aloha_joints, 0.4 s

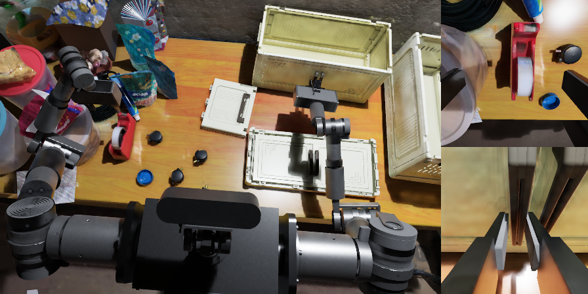R joints 123 -78 -100 -89 1 60 16, 672 -349 131, 88 -9 -47, -10 -100 1, 13. L joints -131 -69 120 -114 -51 133 -52, 457 408 208, -1 -1 -100, -1 -100 1, 80. Camera -45 -16 1236, 35 1 -93, 7 -100 2
[-2.285, -1.212, 2.095, -1.990, -0.889, 2.322, -0.910, 1.00, 2.145, -1.362, -1.744, -1.551, 0.018, 1.040, 0.282, 0.16]

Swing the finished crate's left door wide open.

[-2.285, -1.212, 2.095, -1.990, -0.889, 2.322, -0.910, 1.00, 2.137, -1.377, -1.746, -1.567, -0.023, 1.056, 0.315, 0.12]
